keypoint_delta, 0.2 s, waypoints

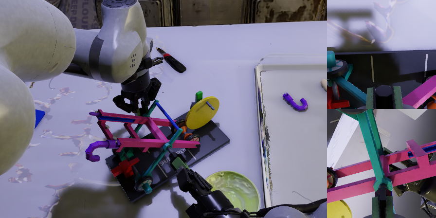R -29 721 403, -54 0 84, -45 -85 -28, 6. L -128 712 569, -2 100 -2, 84 3 54, 20. Camera 846, -7 78 63, 100 9 0

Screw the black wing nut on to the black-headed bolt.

R500500500498494499503505503 L500500500484499490516501511
